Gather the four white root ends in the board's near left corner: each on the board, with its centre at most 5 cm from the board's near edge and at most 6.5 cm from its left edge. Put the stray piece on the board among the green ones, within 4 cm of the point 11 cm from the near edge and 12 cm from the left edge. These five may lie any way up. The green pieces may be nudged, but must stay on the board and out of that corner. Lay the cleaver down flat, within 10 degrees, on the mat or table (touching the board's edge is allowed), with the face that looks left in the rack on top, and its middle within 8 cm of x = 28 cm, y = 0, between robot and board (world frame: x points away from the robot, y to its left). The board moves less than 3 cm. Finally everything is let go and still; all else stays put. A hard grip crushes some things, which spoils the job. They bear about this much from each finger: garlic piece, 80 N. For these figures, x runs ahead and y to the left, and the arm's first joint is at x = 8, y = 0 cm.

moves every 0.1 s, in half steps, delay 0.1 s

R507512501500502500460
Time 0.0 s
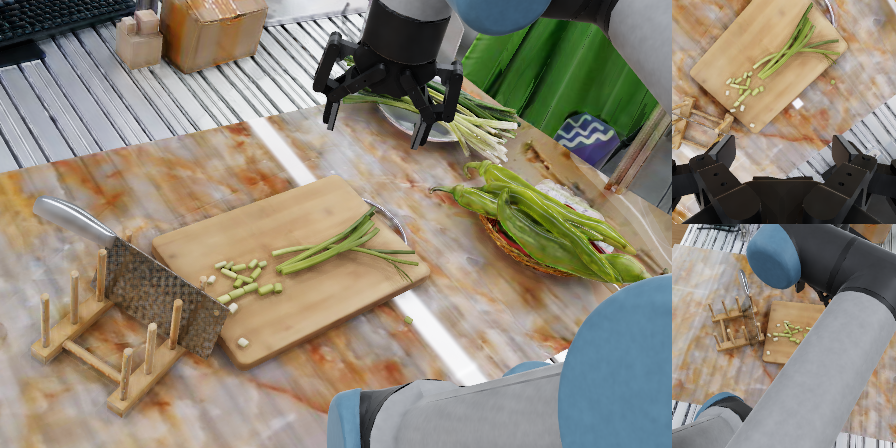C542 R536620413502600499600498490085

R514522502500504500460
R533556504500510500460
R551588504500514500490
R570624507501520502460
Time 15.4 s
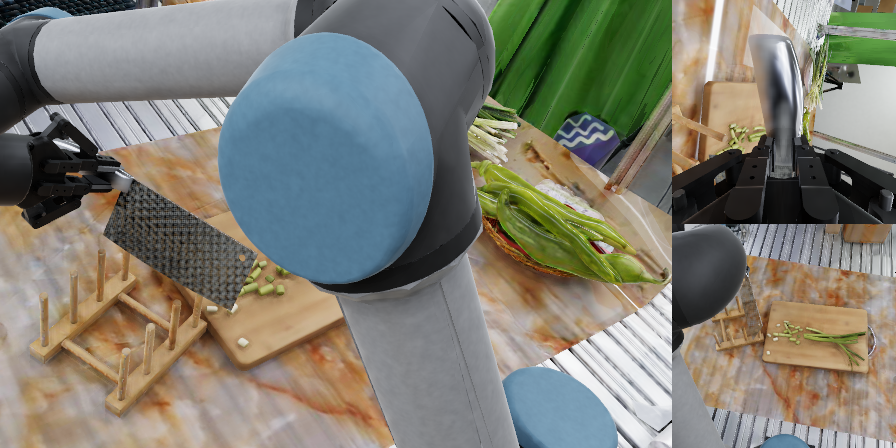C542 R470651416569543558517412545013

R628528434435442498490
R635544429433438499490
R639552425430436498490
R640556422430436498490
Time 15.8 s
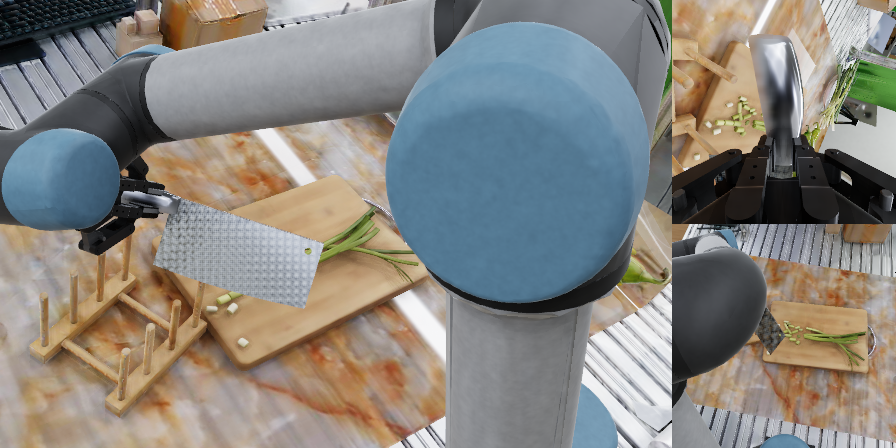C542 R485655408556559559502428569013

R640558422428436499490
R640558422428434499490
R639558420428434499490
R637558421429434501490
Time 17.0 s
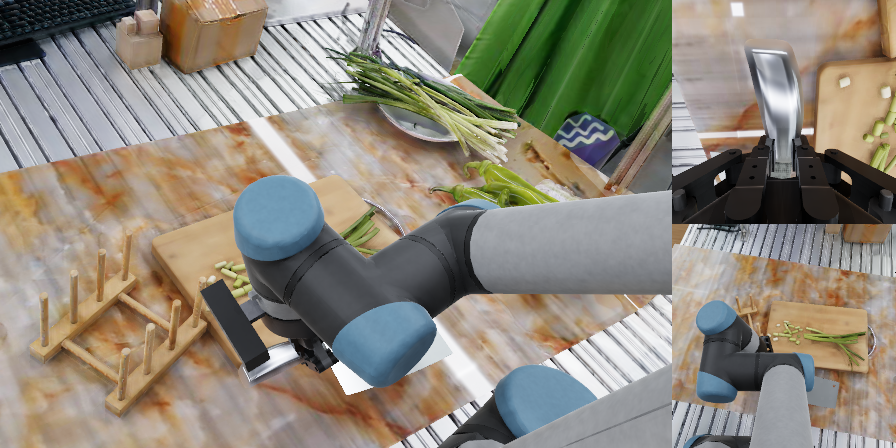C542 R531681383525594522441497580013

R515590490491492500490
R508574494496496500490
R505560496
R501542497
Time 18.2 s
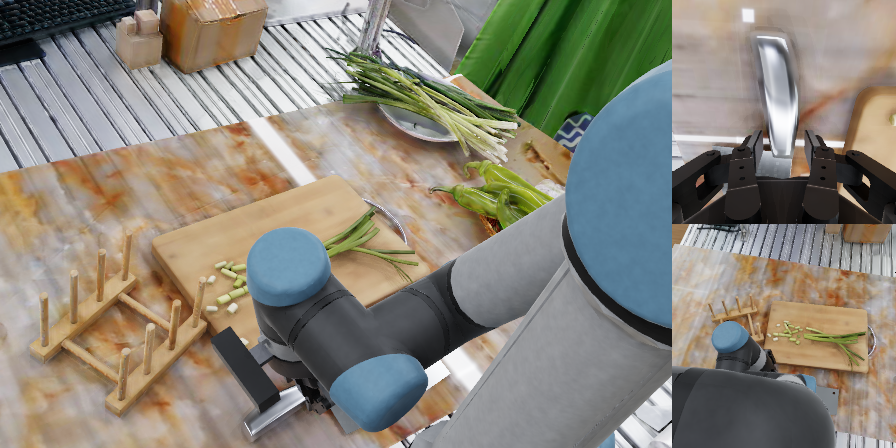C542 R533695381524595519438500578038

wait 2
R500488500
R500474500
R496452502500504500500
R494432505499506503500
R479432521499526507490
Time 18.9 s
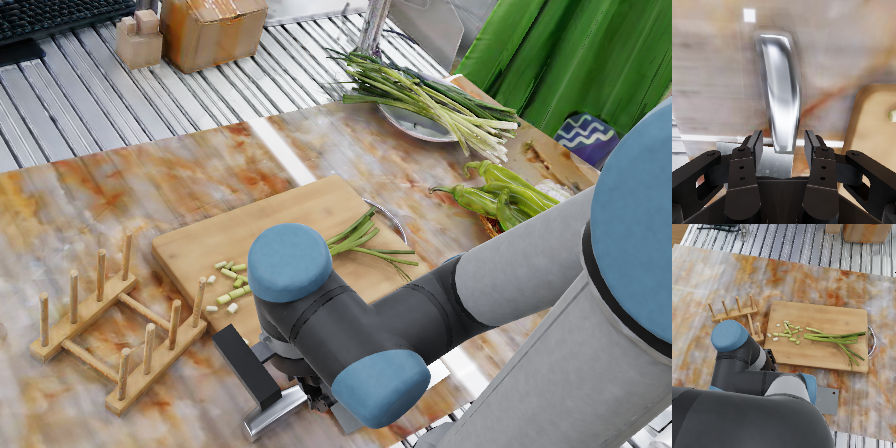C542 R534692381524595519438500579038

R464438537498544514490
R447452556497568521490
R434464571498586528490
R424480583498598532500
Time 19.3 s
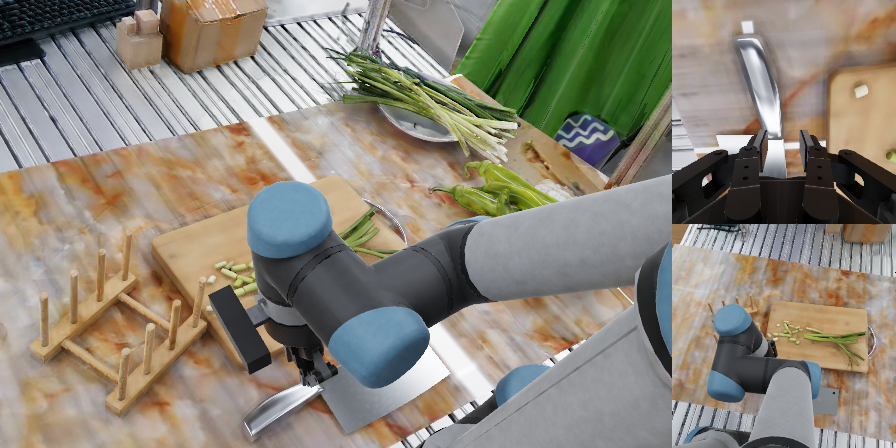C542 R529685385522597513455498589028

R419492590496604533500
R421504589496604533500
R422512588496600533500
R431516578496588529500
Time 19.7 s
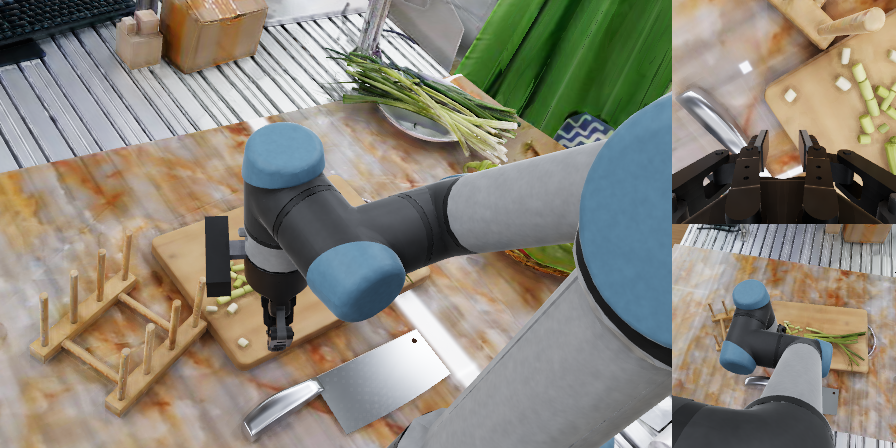C542 R520684396512599504497496600028

R440518569497578526500
R453516554496560520500
R464512541498544514500
R477506526498528510500
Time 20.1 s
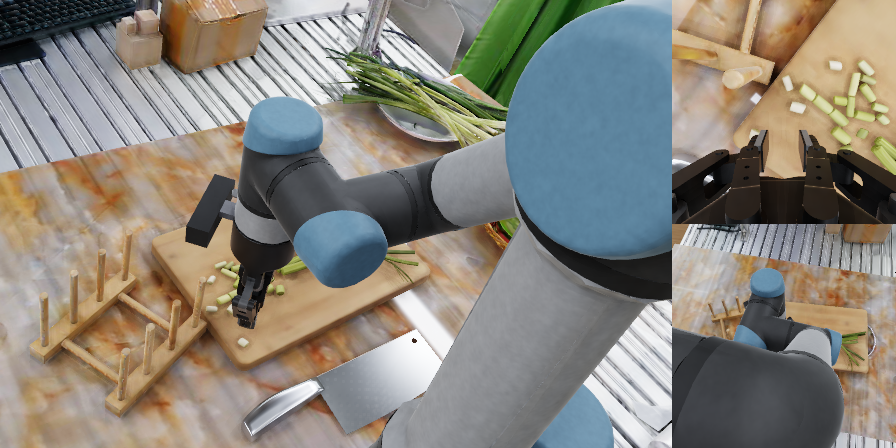C542 R513687403502600500528499596028

R486502518500516504500
R492500511500510504500
R495500509
R496498506
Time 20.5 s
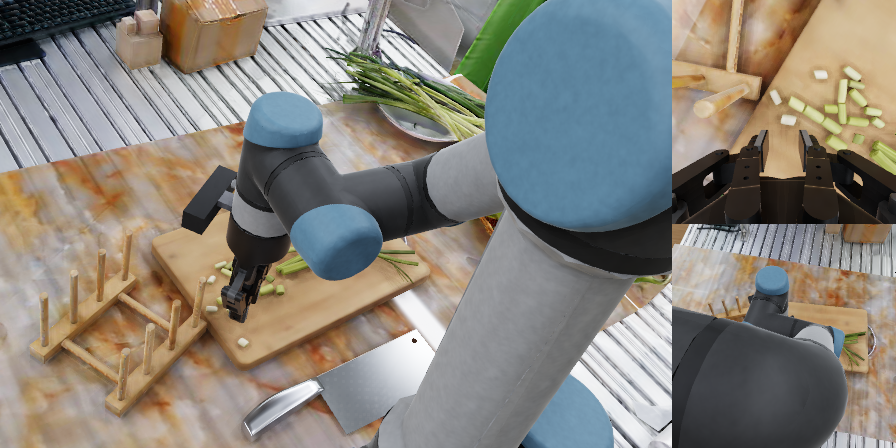C542 R511687404500600500534500594028

R498498505
R497498504
hold
hold
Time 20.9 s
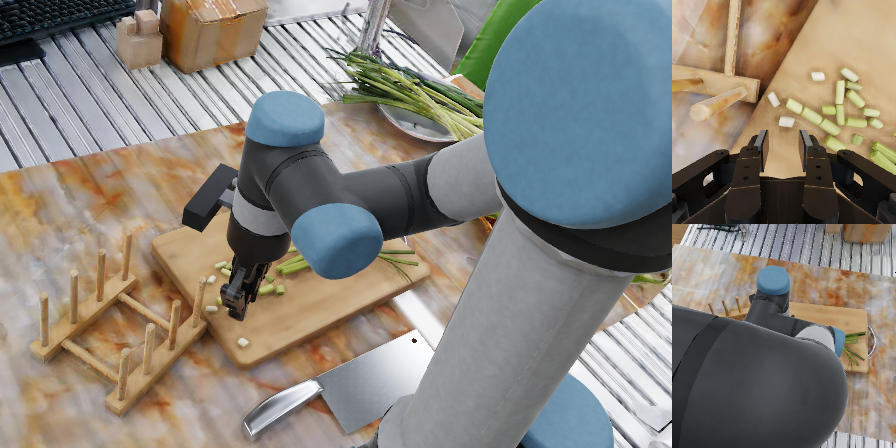C542 R511687405499600500535500594028

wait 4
R501506502499504498500
R502512504499510498500
R502520504501508497500
R501524502502508499500
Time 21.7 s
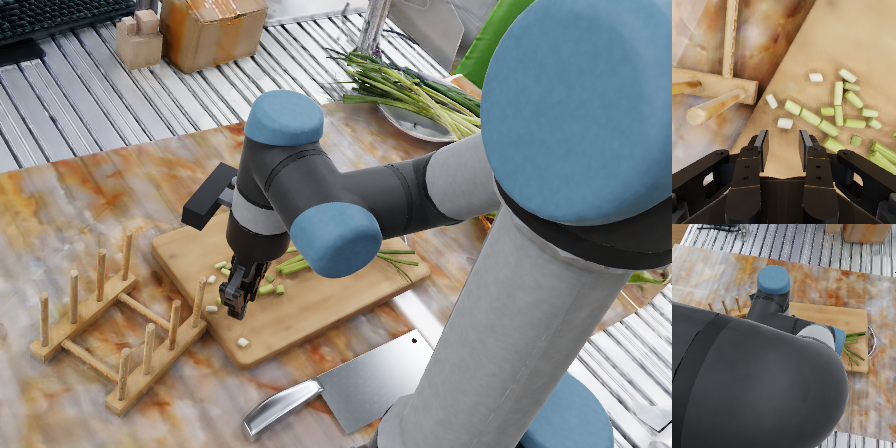C542 R511688405500600500537500593028

R501522502
R502520499
R503514496
R503510496
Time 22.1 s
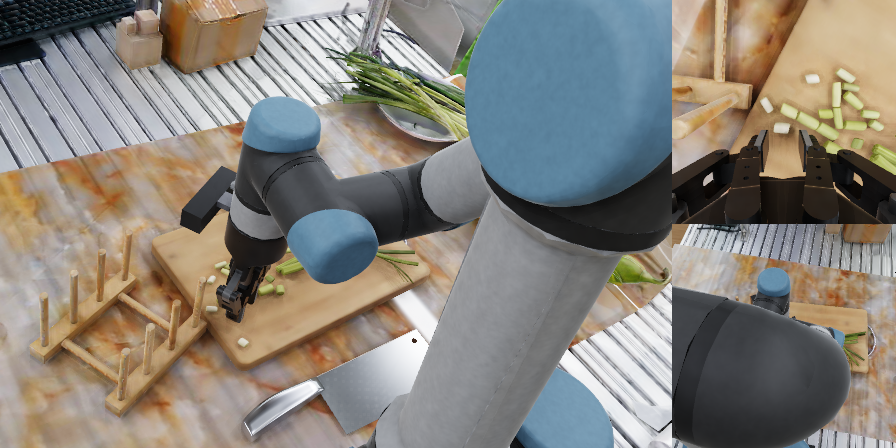C542 R511690406500600501539500592028

R496508497
R491506500
R491504500
R494502501
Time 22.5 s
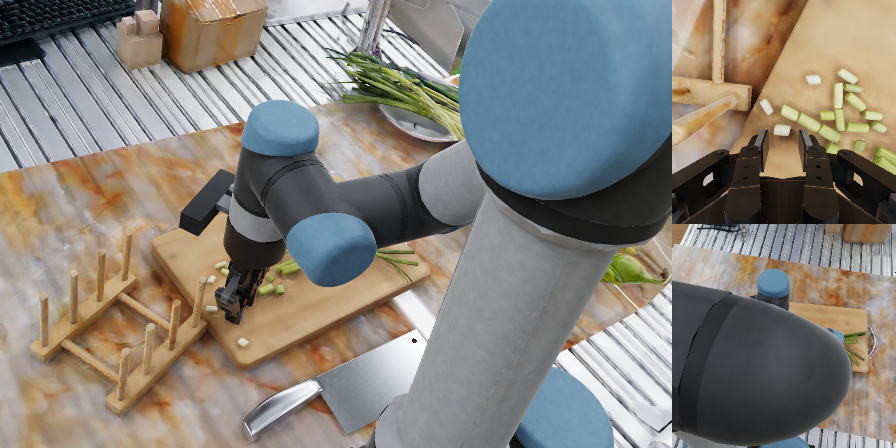C542 R510691406500600501539500592028

R496502500499498498472
R497500499499498498472
R499500498499498498472
hold
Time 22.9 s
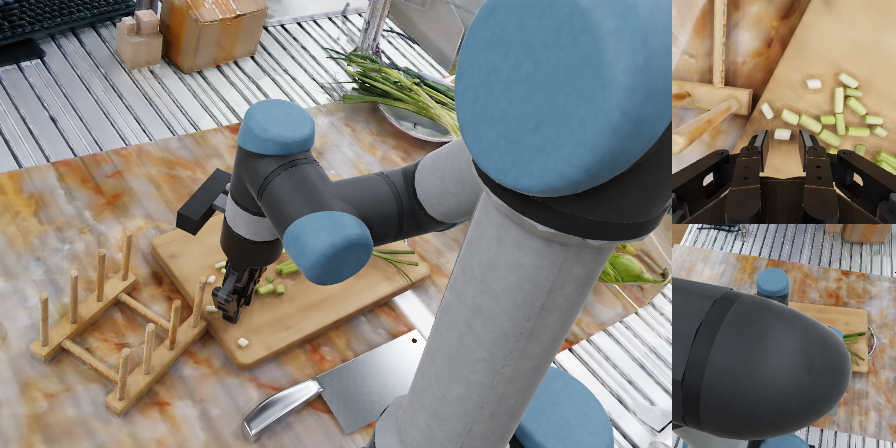C542 R510691406500600500539500592015

R500500500500500500485
R500502500500500500486
R500502500500500500486
R500488500
R500474500
R514460487
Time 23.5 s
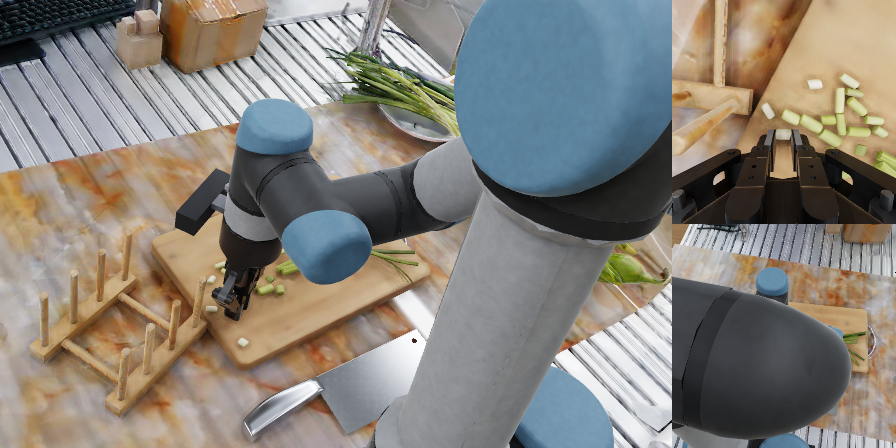C542 R510691406501600500539500592014

R528450475
R553458453
R575472433
R573500434
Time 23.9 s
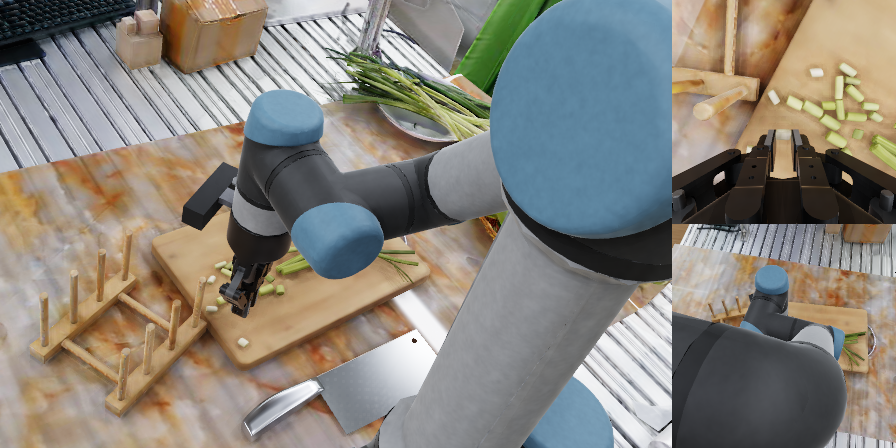C542 R514685402501600500538500592014

R567526441
R547538460
R530544475
R515532486
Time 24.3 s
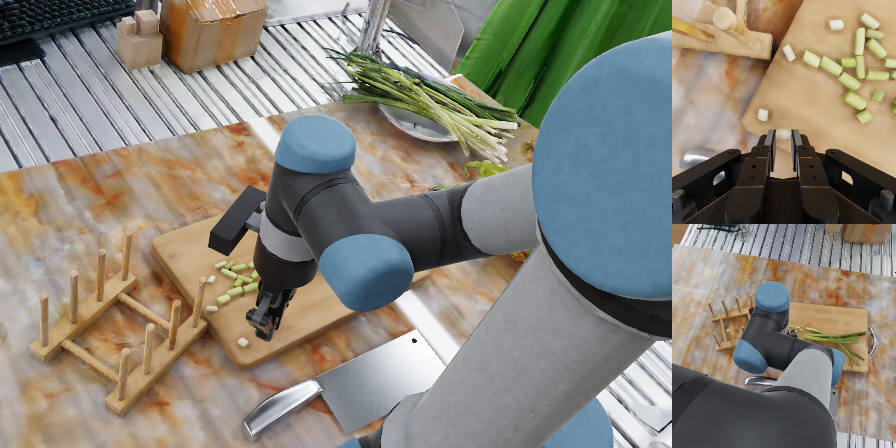C542 R521688396500600500538500592014

R510522493
R505514497500502500514
R504508498500502500505
R504504498500502500505
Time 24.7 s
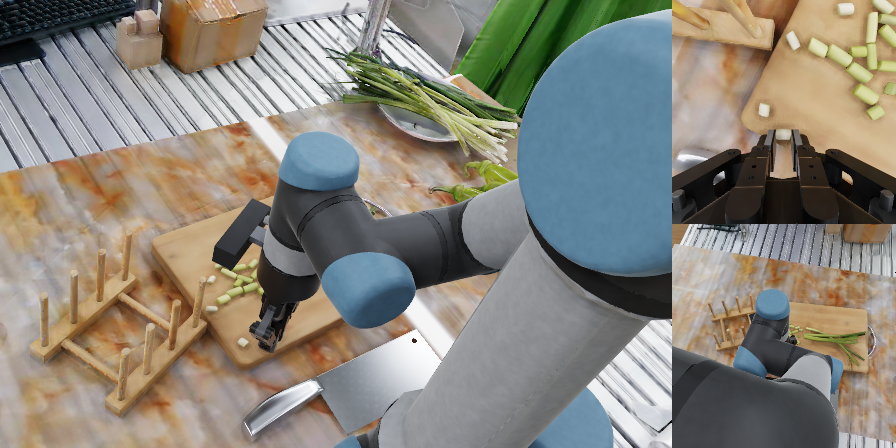C542 R521691395500600500538500592014

R504502498500500500505
hold
hold
hold
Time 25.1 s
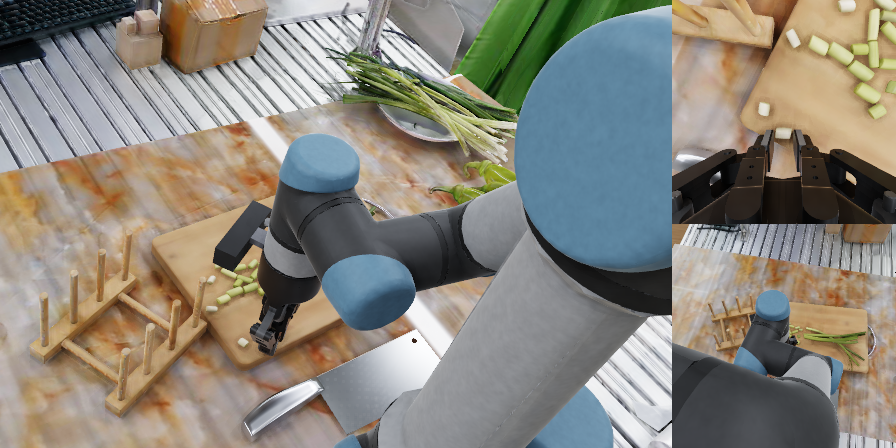C542 R522691395501600500539500592019

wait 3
R498484501
R498470501
R485462510500480504509
R471456518499460507509
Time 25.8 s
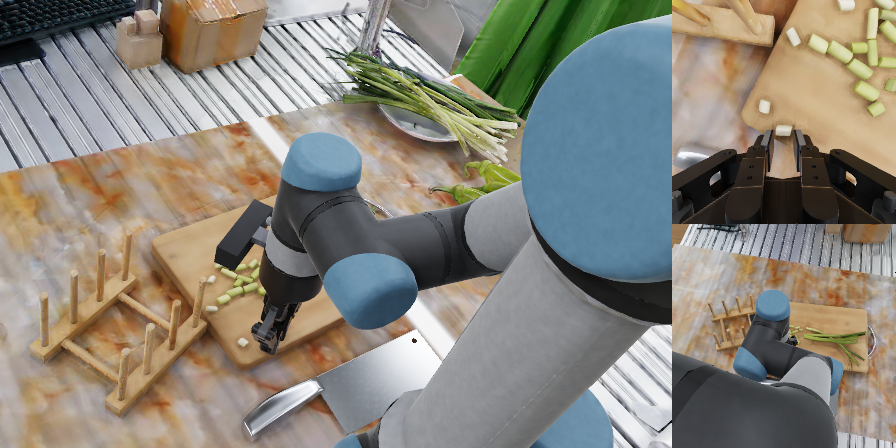C542 R522689395500600500538500593019

R448464531499428512509
R431472542499402516509
R418482546498388519500
R412492549498382519500
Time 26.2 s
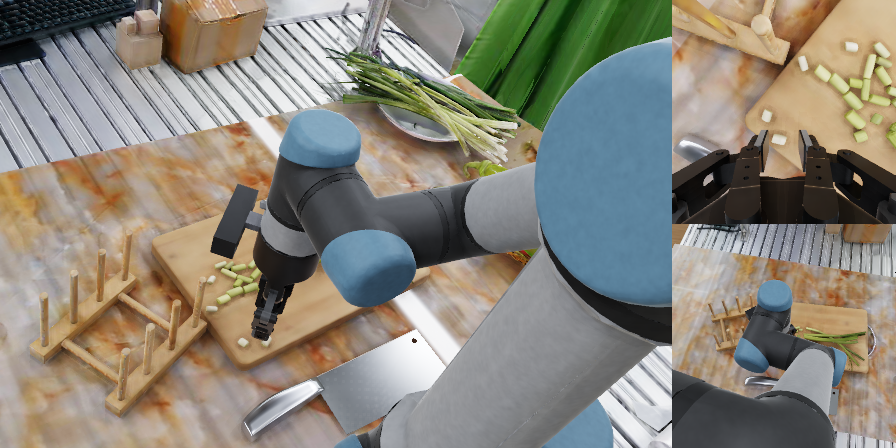C542 R516685399496600499508501600028

R414504543500392518500
R419512539499402516500
R433516527500426513500
R446518521500444509500
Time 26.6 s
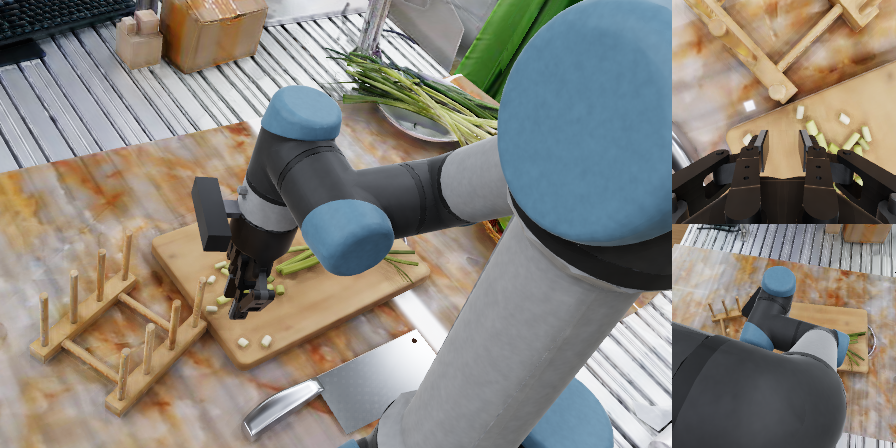C542 R507685404490599495464501593028

R462514514499464507500
R475510508499480503500
R484506503499488503500
R490502503
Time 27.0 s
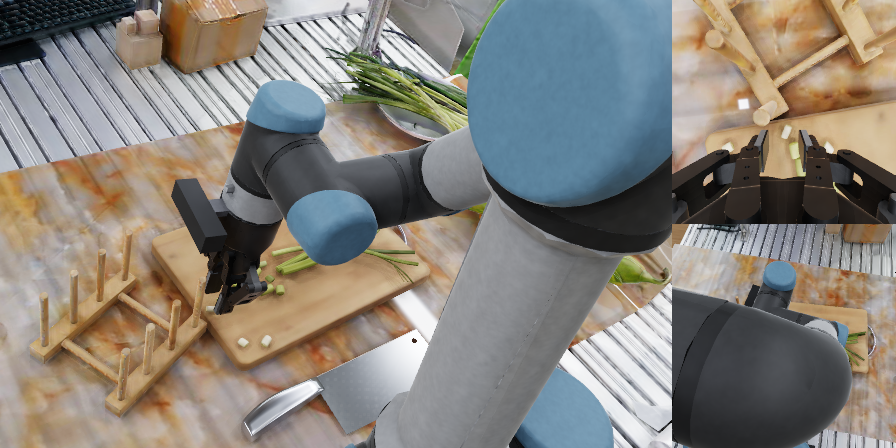C542 R503687405488599494451500587028

R494502501
R496500500
R496500500
hold
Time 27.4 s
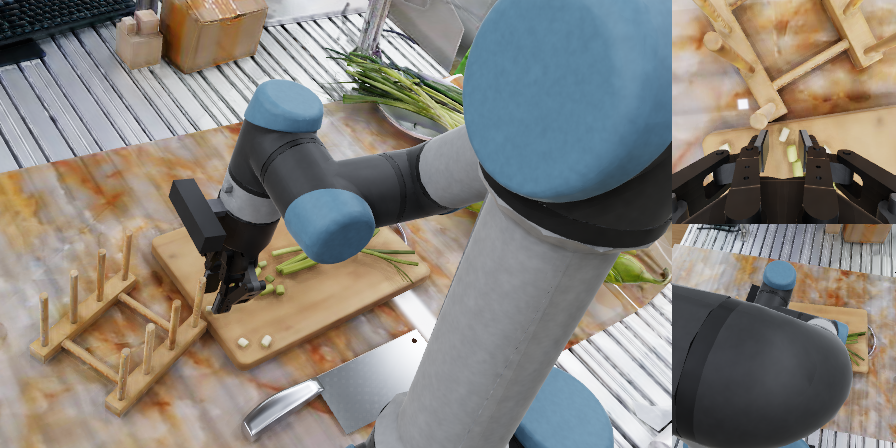C542 R502687406488599493450500587028

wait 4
R502502499
R502504499
R500506500
R500508500
R499510498
R499510498
R501508497
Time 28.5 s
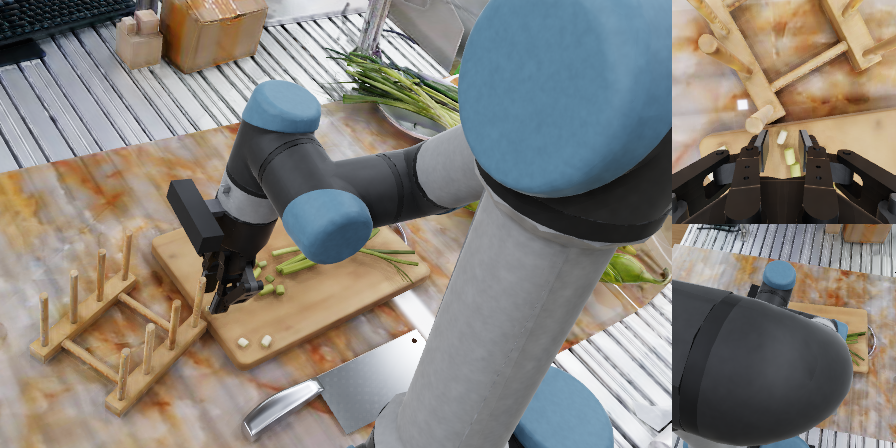C542 R502688406487599493450500587028

R501508497
R503508496
R503510496
R503510496
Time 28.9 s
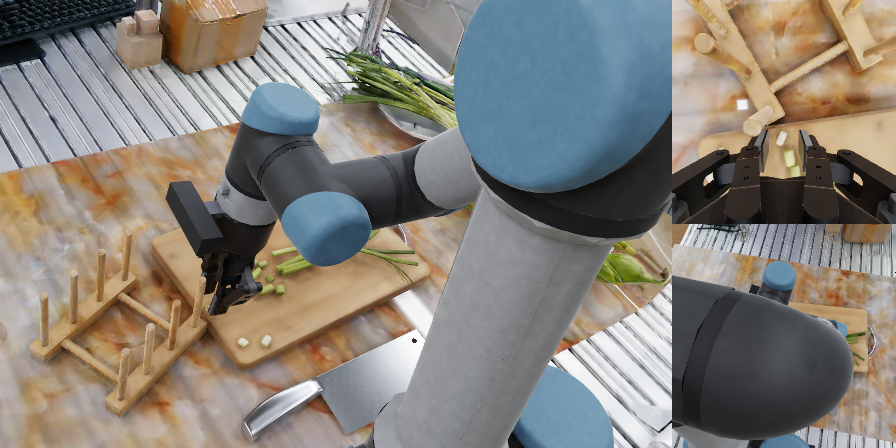C542 R502688406487599493450500587028

R501508497
R501508497
R501508497
R501510497
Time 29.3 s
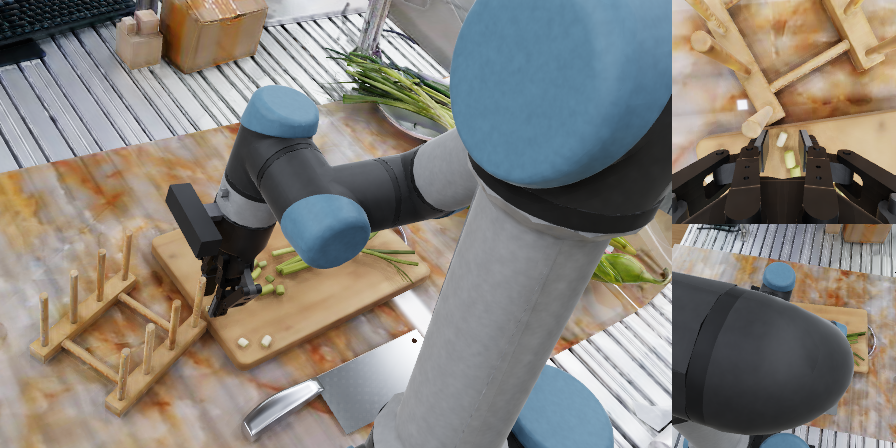C542 R501689406487599493450500587028

R503510496
R503510496
R503510496
R504508498
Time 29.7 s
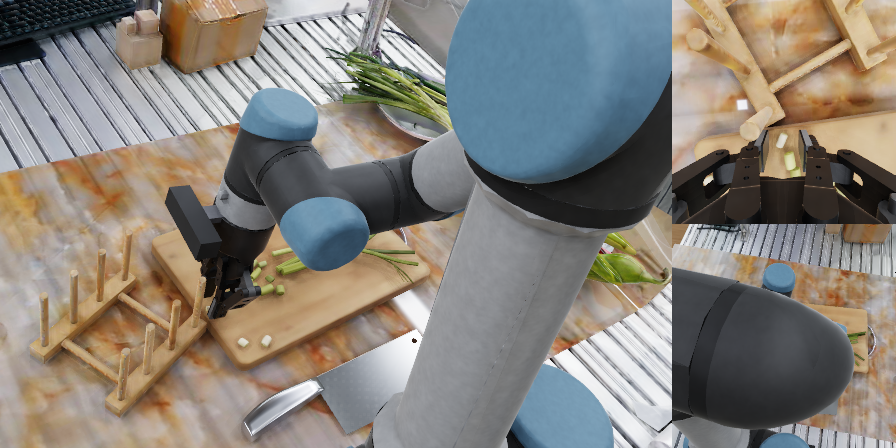C542 R501690406487599493450500587028

R502508499
R502506499
R502504499
R504502498500500500472
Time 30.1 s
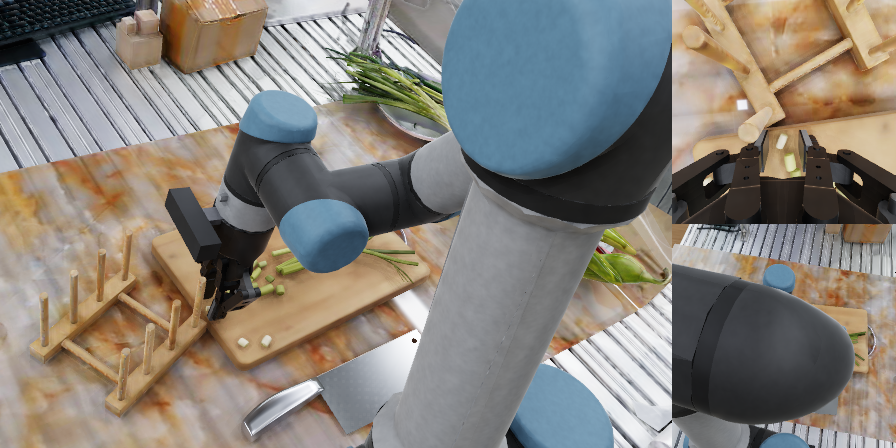C542 R501691406487599493450500587028

R504502498500500500472
R504502498500500500472
hold
R502500499500500500485
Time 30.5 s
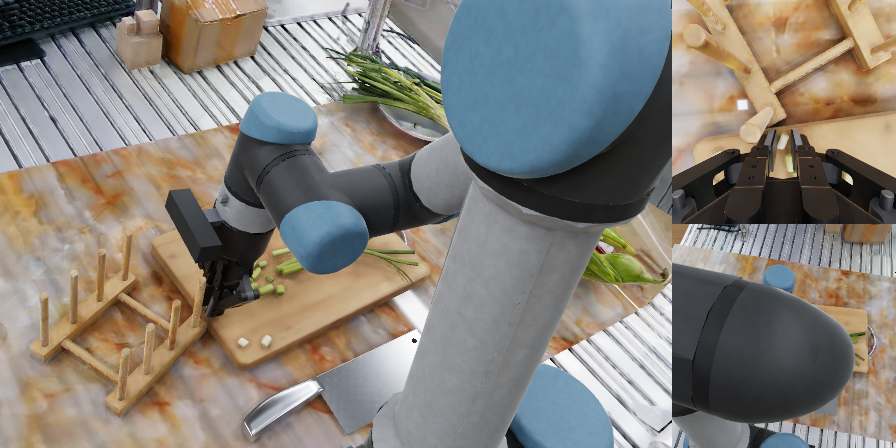C542 R502691405487599493450500587007

R500500500500500500494
R500500500499500498493
R501488502499502498493
R503476501
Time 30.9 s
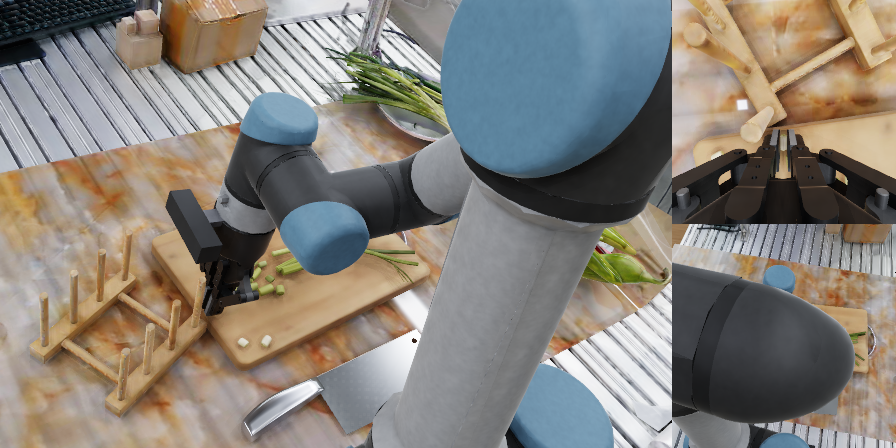C542 R502691405488599493450500587007

R512464501501512497493
R518452500503522496493
R531458496503548492493
R544466490503570488493
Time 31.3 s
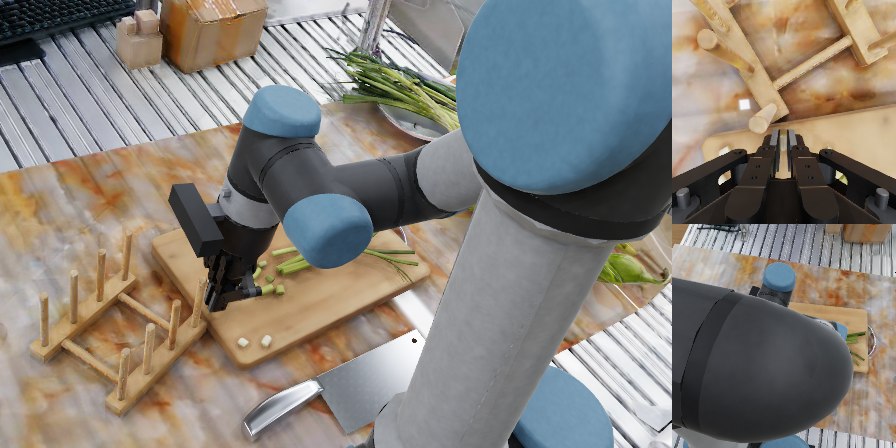C542 R503687405489599494455501589007

R557478484503590483493
R564488481502602481493
R561496480503600483493
R557502480503594483493
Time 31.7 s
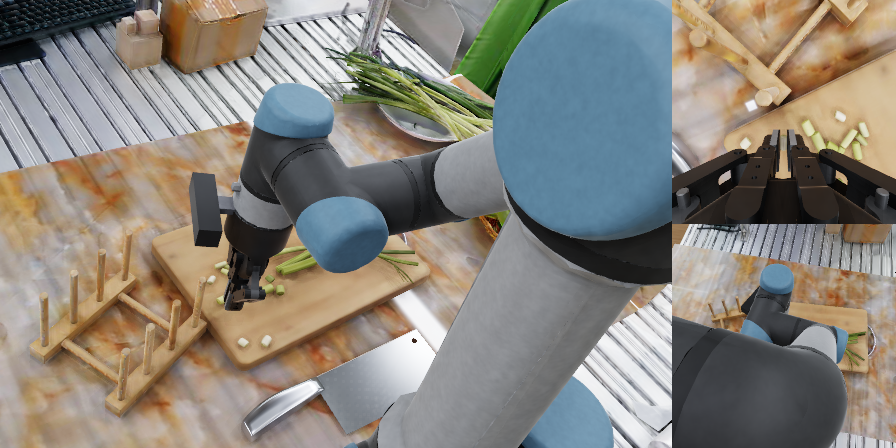C542 R510685403494600498491502600007

R546518485503574488493
R536530487502558490493
R523536493502538495493
R513538496503522496493
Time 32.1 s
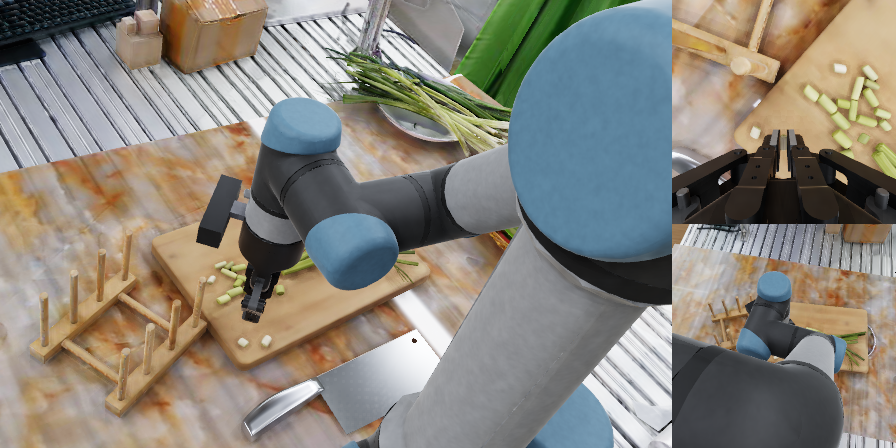C542 R515687401499600500521501598007

R508528498501512497493
R504518500501506497493
R503510501500504500514
R500506500500502500512
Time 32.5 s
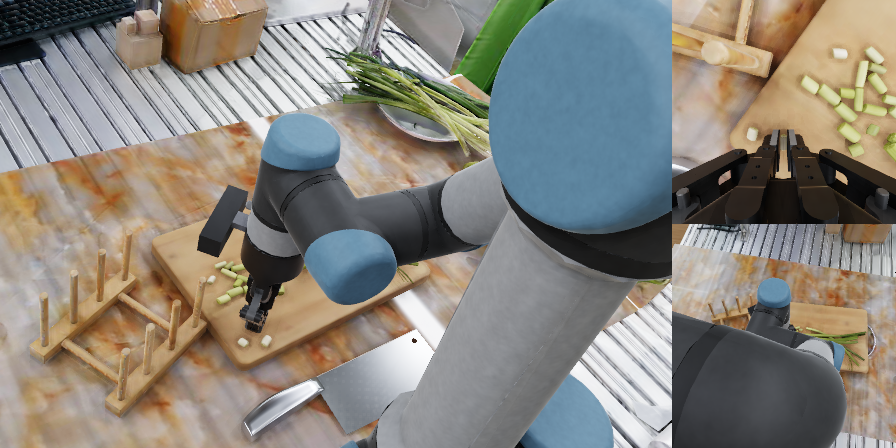C542 R516690401500600500526500597007

R500502500500500500512
R498502501500500500512
hold
hold
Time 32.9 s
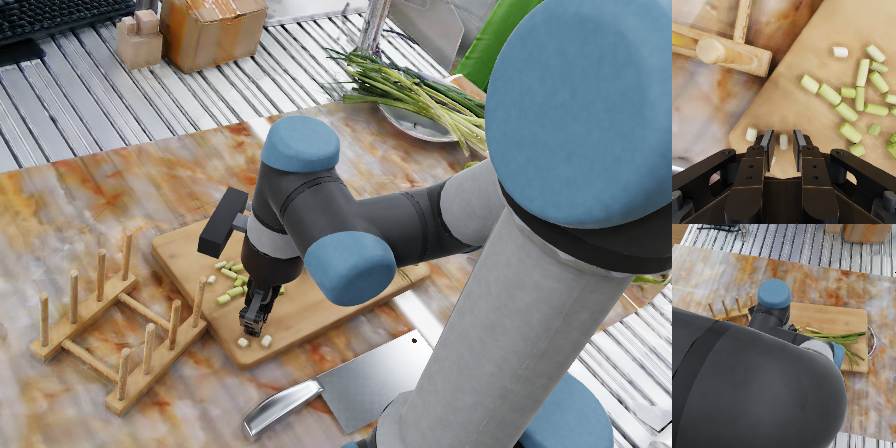C542 R516691401500600500526500597019

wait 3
R498486501
R498474501
R493462508500482500509
R486454513500466500509
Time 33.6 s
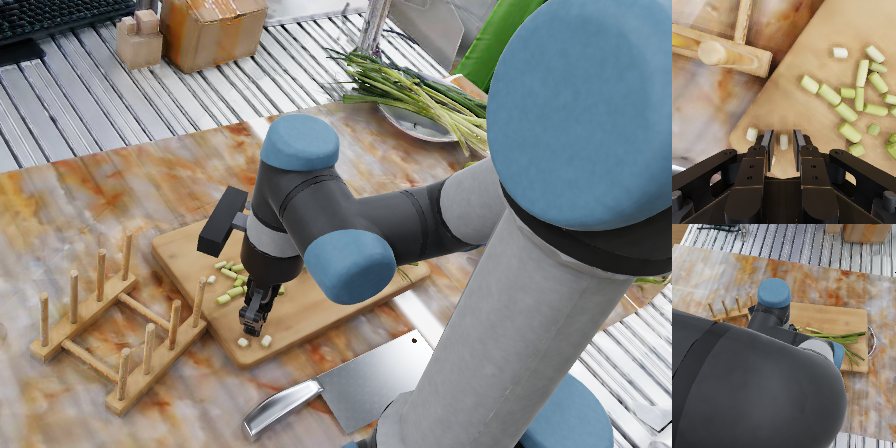C542 R516690401500600500526500597019

R475458525500436500509
R465464534500410500509
R455476541500390500500
R451484546500378500500
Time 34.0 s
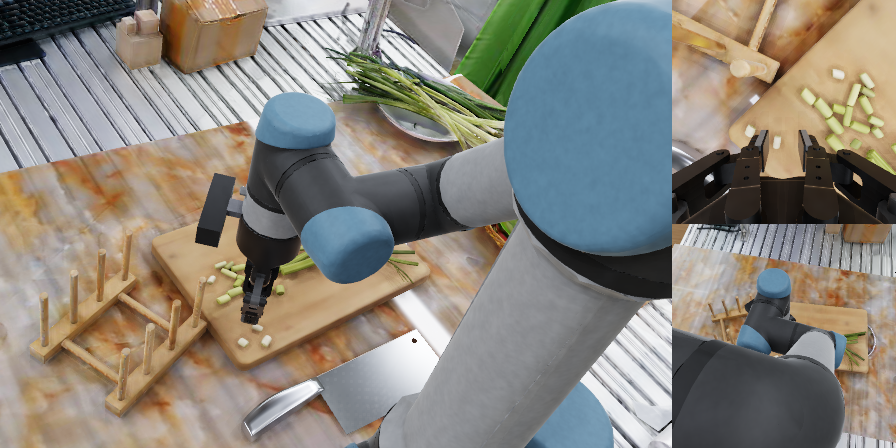C542 R513685404500600500498500600028

R448496549500372500500
R448504549500368500500
R450510548500370500500
R452514547500374500500
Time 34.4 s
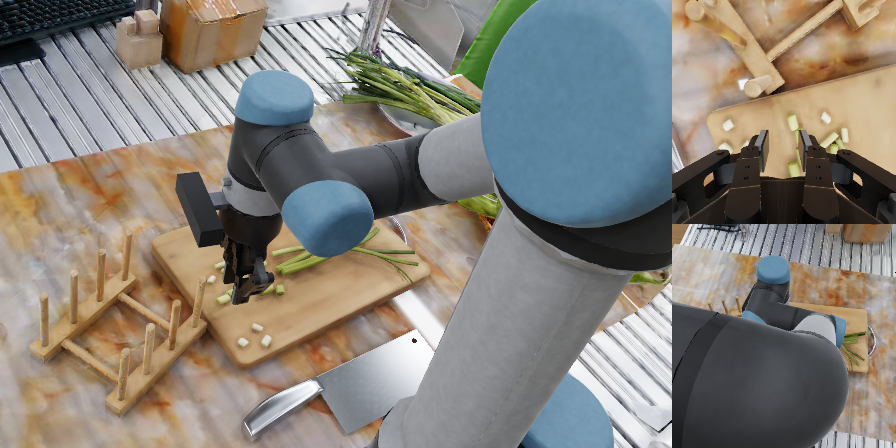C542 R507684410500600500447500585028

R456516543500388500500
R463516538500402500500
R471514527500426500500
R479510521500446500500
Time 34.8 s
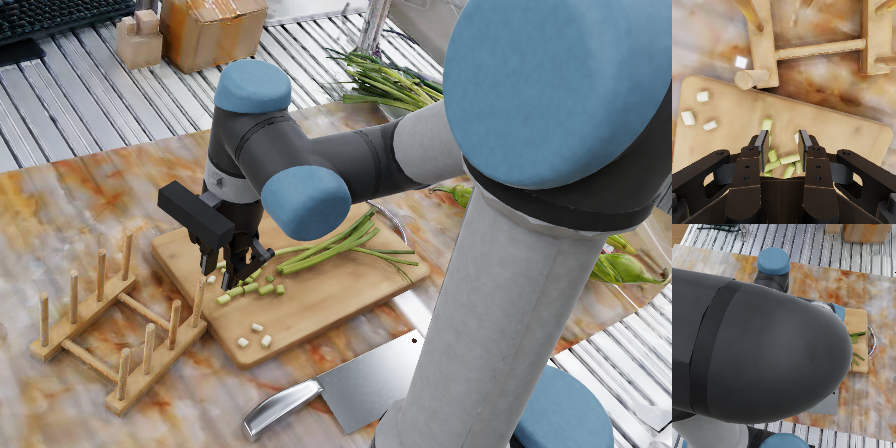C542 R502686415500600500415500553028

R486506513500466500500
R493504508500480500500
R495502504500488500500
R497500504500494500500
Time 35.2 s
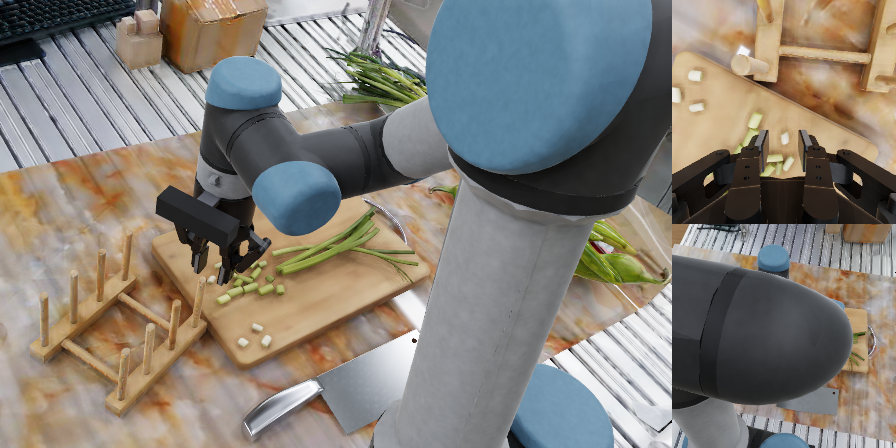C542 R500687416500600500409500541028

R498500501
hold
hold
hold
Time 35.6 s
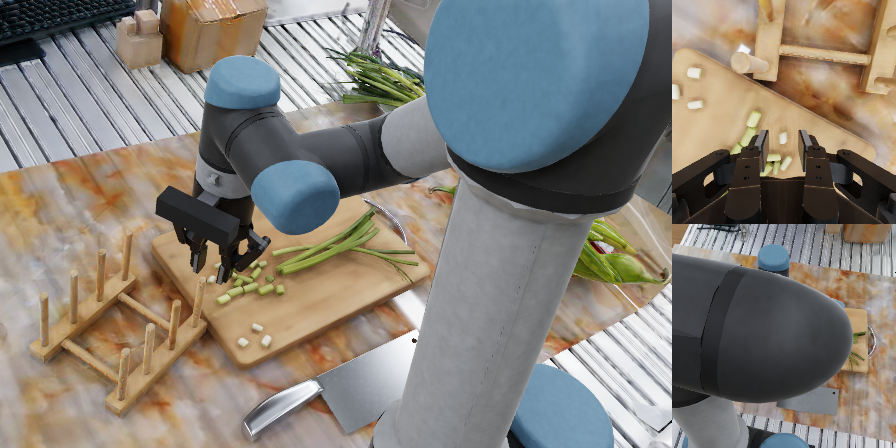C542 R500687416500600500408500539028

R500506500
R501512502
R501518502
R503524501
R502524499
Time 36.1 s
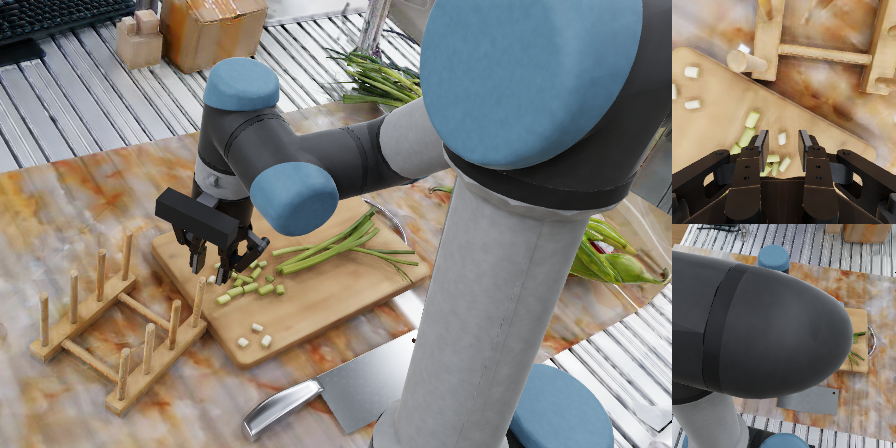C542 R500688417500600500408500539028

R504520498
R504516498
R504512498
R504508498
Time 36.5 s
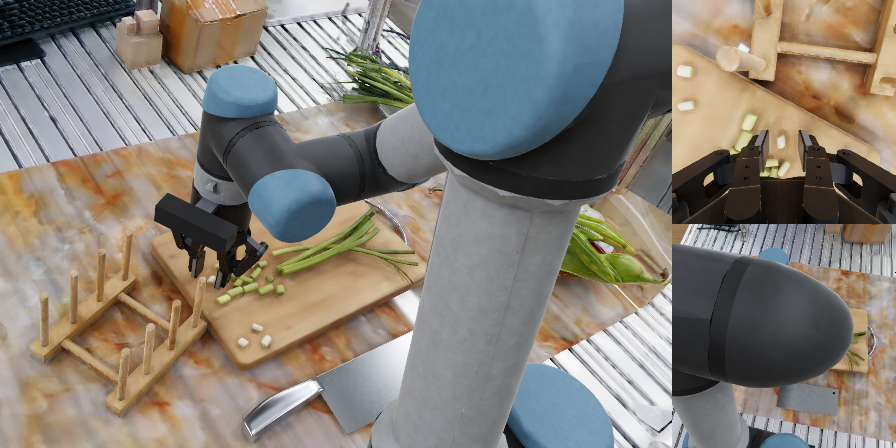C542 R500690417500600500408500539028

R504506498
R504504498500500500472
R503502496500500500472
R504502498500500500472
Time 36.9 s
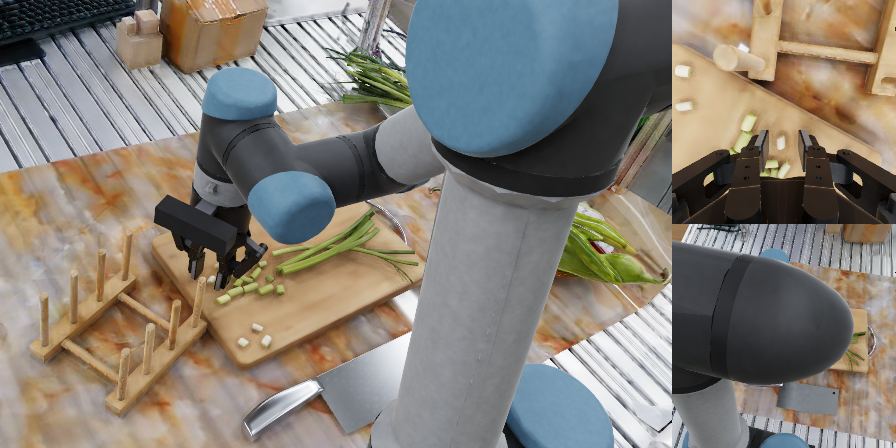C542 R500691417500600500408500539028

R504502498
R502500499500502500486
R502498499500502500493
R502498499500502500493
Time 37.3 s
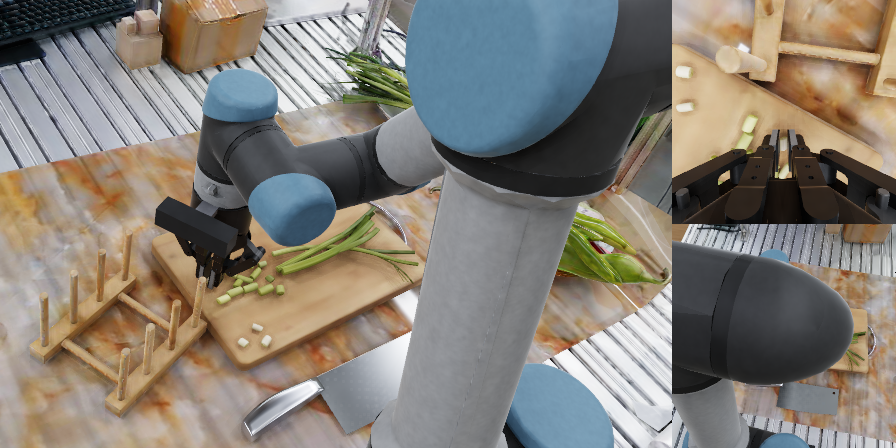C542 R500691417500600500408500539008

R502486499500500500493
R502474499
R504462494500514500493
R505452491500526500493
R509456482500556500493
R514464473500582500493
